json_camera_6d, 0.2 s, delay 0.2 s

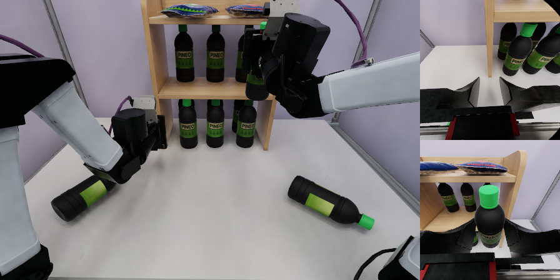R 135 -215 542, 3 -70 71, 100 1 -3, 65. L -176 -21 676, 0 -46 89, 100 0 0, 48. Camera 459, 1 -84 -54
{"right": {"position": [0.135, -0.215, 0.542], "rotation": [-0.014, -0.710, -0.704, 1.000, 0.008, -0.028], "gripper": 0.065}, "left": {"position": [-0.176, -0.021, 0.676], "rotation": [0.003, -0.887, -0.462, 1.000, 0.002, 0.002], "gripper": 0.048}}

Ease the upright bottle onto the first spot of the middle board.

{"right": {"position": [0.129, -0.216, 0.545], "rotation": [-0.006, -0.705, -0.709, 1.000, 0.006, -0.014], "gripper": 0.024}, "left": {"position": [-0.176, -0.022, 0.675], "rotation": [0.000, -0.887, -0.463, 1.000, 0.001, -0.003], "gripper": 0.047}}
